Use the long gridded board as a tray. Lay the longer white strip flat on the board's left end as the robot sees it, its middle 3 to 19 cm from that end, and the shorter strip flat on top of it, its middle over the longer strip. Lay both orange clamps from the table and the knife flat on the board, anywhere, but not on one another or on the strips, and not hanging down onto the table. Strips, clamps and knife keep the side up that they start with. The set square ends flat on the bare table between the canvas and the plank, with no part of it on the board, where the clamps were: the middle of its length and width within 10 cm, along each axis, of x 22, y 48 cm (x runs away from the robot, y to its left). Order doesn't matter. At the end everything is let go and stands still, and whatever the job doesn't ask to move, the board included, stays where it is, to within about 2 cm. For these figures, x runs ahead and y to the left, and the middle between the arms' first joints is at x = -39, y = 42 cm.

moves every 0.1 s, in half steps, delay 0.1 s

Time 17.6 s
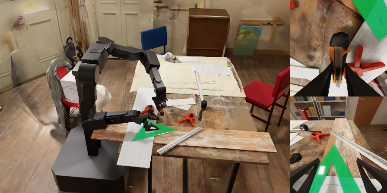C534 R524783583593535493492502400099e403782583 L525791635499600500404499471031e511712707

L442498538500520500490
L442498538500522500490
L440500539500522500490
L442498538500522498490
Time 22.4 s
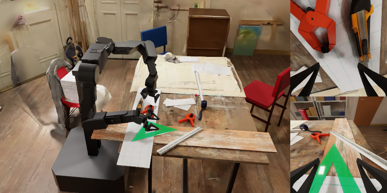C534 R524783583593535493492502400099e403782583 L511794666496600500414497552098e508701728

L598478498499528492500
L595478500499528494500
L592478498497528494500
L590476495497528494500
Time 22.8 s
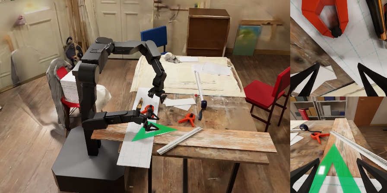C534 R524783583593535493492502400099e403782583 L526795669497600501429497570098e510699722

L586474495497526494500
L586474493497528494500e510478459
L582474495500530496500e509470451
L580478496500528498500
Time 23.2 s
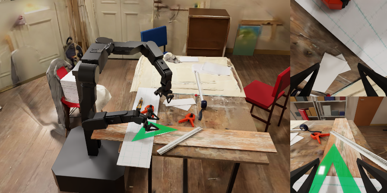C534 R524783583593535493492502400099e403782583 L541794670497600500446499584099e512697715

L585478501501530494500
L587476507501530494500
L584478511503528494500e502496462
L559480508503516494500e501506486
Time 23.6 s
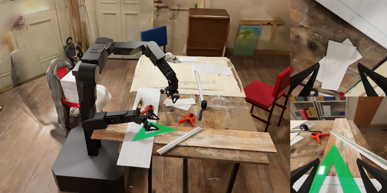C534 R524783583593535493492502400099e403782583 L555794672497600500466499594099e513694705

L543488491496510498500
L529506491496520502500
L538504500502518498500e500522480
L528498503502512498500e499522494
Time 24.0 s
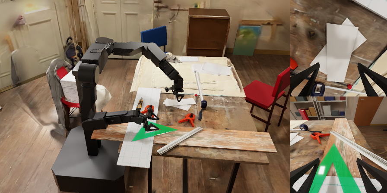C534 R524783583593535493492502400099e403782583 L565792673499600501479499598099e513696701

L515508488494504501500
L509512489
L511512491500504500500
L509512487
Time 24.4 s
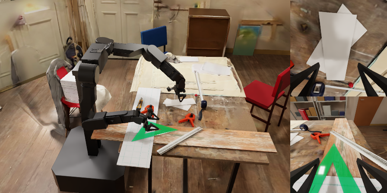C534 R524783583593535493492502400099e403782583 L569794675500600500482500598099e513700701

L509510487500506500500e497524492
L507512491e498526498
L500514482492500503500
L503506488
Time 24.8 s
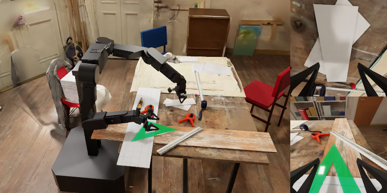C534 R524783583593535493492502400099e403782583 L570797675500600501485499599099e512705699

L504494483
L502492482
L500494482
L500494484
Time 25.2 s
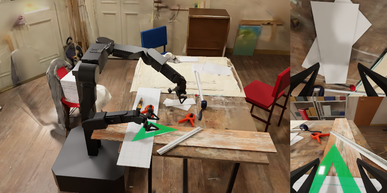C534 R524783583593535493492502400099e403782583 L571798675499600501484499599099e512706698

L500494484
L501494486
L501494490
L501494494
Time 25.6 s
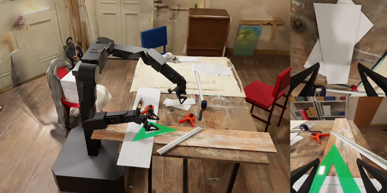C534 R524783583593535493492502400099e403782583 L571798674499600501485499599099e512706698

L502494496
L500498496
hold
L502514498
L502528498
L500538500
L493550509
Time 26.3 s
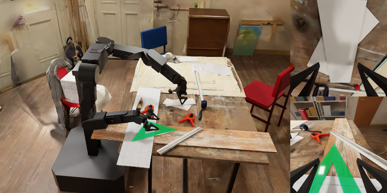C534 R524783583593535493492502400099e403782583 L572798672501600500487501599099e512707696

L493536513502498502467
L497518512502498500467
L499508512502498500479
L497508512502498502486
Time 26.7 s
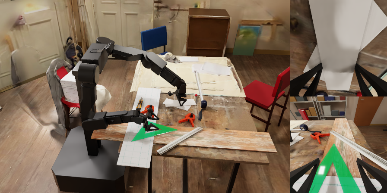C534 R524783583593535493492502400099e403782583 L571803671500600499487501599081e511711693

L497508512502500502486
L499508512502498500486
L497480508
L495452507
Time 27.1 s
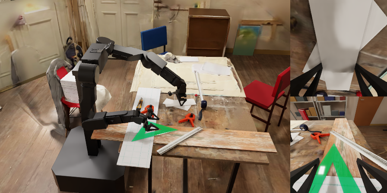C534 R524783583593535493492502400099e403782583 L571803672500600500486500599081e512710694

L488430505
L493408509
L496434504e504454554
L496468496496504500490e501484530
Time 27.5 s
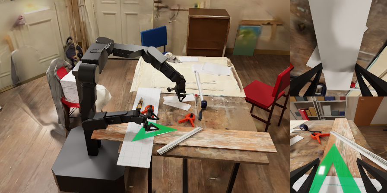C534 R524783583593535493492502400099e403782583 L569793674500600502485498599081e513702701

L493494491
L490502499
L492502501
L492504501
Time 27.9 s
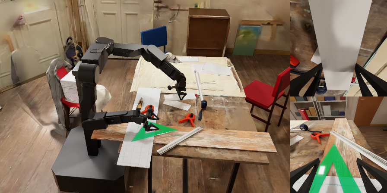C534 R524783583593535493492502400099e403782583 L570790673501600501487499599081e513700703

L494502503
L496502504
hold
hold
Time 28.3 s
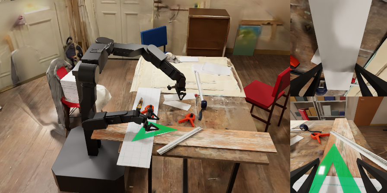C534 R524783583593535493492502400099e403782583 L569790674501600501487499599081e513700704

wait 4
L479500508500486500490
L458500517500470500490
L442500518498468500490
L439500510496468500490
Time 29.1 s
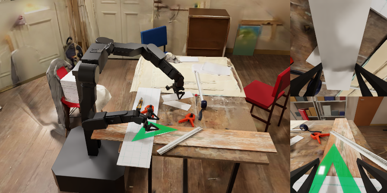C534 R524783583593535493492502400099e403782583 L564790677501600502470498596081e512701710

L436502503496470502490
L438500505496468502490
L440498506496468500490
L443498510496466498490
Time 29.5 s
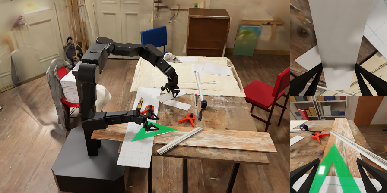C534 R524783583593535493492502400099e403782583 L553790681500600502447498585081e509707723

L441500508494466501490
L440500502492466501490e460562557
L451496513496464498490
L468494538503458494490
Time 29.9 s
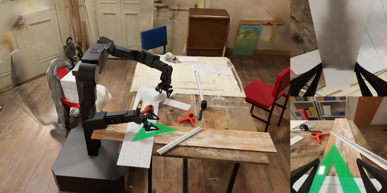C534 R524783583593535493492502400099e403782583 L539790681499600500429499570081e501721735

L456502541500452500490
L448516560514462501490
L439508531506468501490
L437502517504472498490
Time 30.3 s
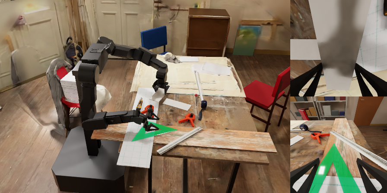C534 R524783583593535493492502400099e403782583 L530789688500600499408500540081e493720748

L435510517502470500490e467492548
L438514519500468502490e468492544
L450520517502476502490
L457528511502486502490
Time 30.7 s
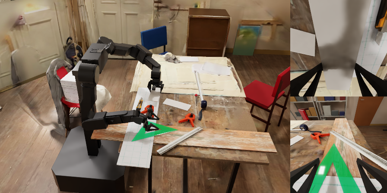C534 R524783583593535493492502400099e403782583 L520791692501600499401501517081e488720756

L470526505502492500490
L486524503
L496522504e506494497
L498522504e508494495
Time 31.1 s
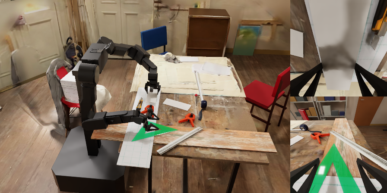C534 R524783583593535493492502400099e403782583 L515796692500600499401500513081e485722758

L501520510
L515508506
L513512505
L510514503
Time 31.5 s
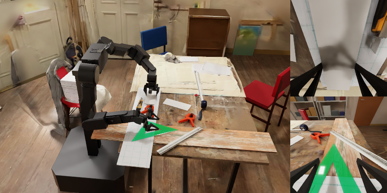C534 R524783583593535493492502400099e403782583 L513799692499600499401499515081e485722758

L509516505
L507514505
L507512505
L508508503
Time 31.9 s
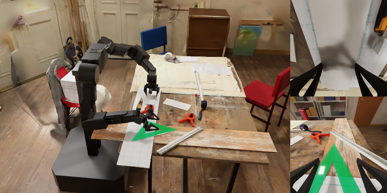C534 R524783583593535493492502400099e403782583 L514800692500600499401500515081e485722758

L508508503
L508508503
L508508503
L506506501
L502504498
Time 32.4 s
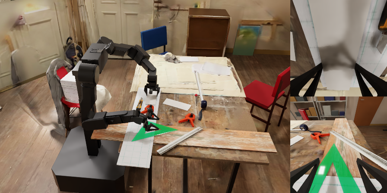C534 R524783583593535493492502400099e403782583 L515800693500600500401500513081e485722758

L500502496
L499502494
hold
hold
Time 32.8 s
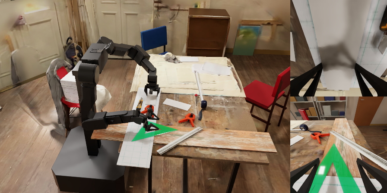C534 R524783583593535493492502400099e403782583 L515801693500600500401500514081e486722757

hold
hold
L500498500500500500518
L500498500500500500518
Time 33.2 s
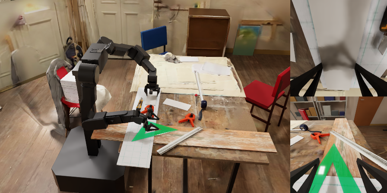C534 R524783583593535493492502400099e403782583 L515801693500600500401500514082e486723757

L502472500498500500515
L504448498
L521440490498490498500
L539438484497480494500
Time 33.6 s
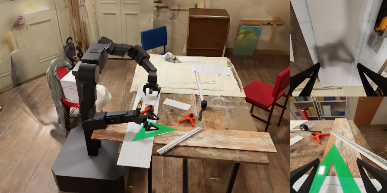C534 R524783583593535493492502400099e403782583 L514798692498600501401497511097e486722757

L552458478497472494500
L557472470498468496500e530480475
L562482459498464498500e538482462
L569482469502464496500
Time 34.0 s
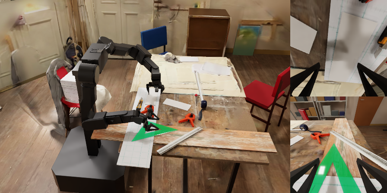C534 R524783583593535493492502400099e403782583 L524792687499600500401499487097e490720753

L565490471500462498500
L563492469498462498500
L567486467498462498500e533486454
L567484467498462498500e535478452
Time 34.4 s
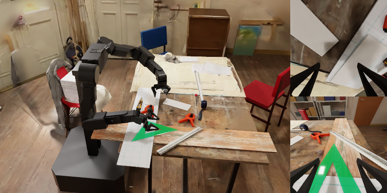C534 R524783583593535493492502400099e403782583 L533793682498600500407499464097e495720746

L573482472504464496500
L567486469500462498500
L563488467498462498500
L567484469498462496500e529484447
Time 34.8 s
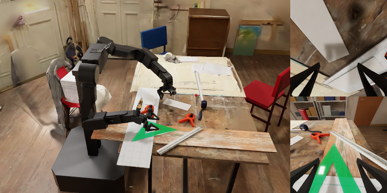C534 R524783583593535493492502400099e403782583 L544793676499600501420500440097e501719736

L567482469498460498500e530478441
L570480473502464496500
L546484481500478498500
L537490484498478498500
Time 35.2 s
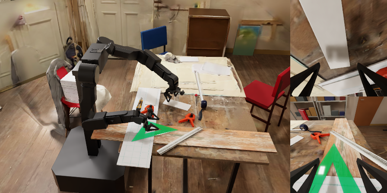C534 R524783583593535493492502400099e403782583 L554793670499600501437500423097e505719726

L541488488498474498500
L540488482498476498500e518480458
L526486483498486498500e515474470
L526488497502494496500
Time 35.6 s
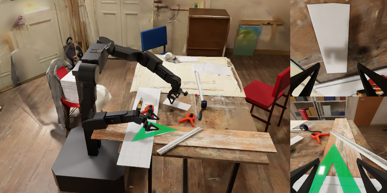C534 R524783583593535493492502400099e403782583 L559794667498600500449499414097e507719719

L520496500
L514504497
L509506493498498500500
L509508493
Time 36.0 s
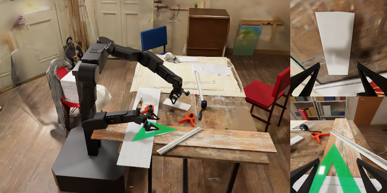C534 R524783583593535493492502400099e403782583 L562795667500600501452501413097e508717716

L508510495500496500500e506492481
L506510495e506490483
L506500499
L510488497
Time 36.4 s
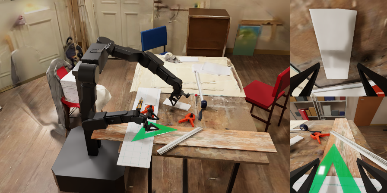C534 R524783583593535493492502400099e403782583 L562798667499600501453501412097e509718713

L510486497
L510486497
L508486497
L508486497
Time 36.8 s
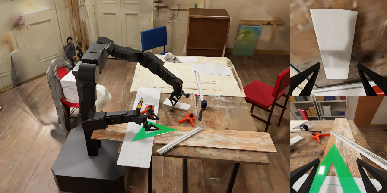C534 R524783583593535493492502400099e403782583 L562798667499600501453501412097e509718713

L506490497
L502496498
hold
hold
